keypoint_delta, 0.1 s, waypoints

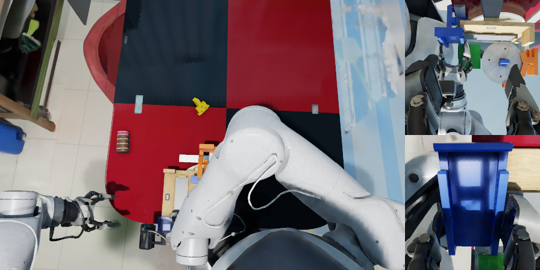R -89 900 -105, -26 96 0, 1 0 100, 65. L -276 816 -47, 69 72 -2, 0 3 100, 68. Camera 994, 0 97 22, 100 0 0

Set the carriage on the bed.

R501500506500500541499500459 L500500500500500496500500505
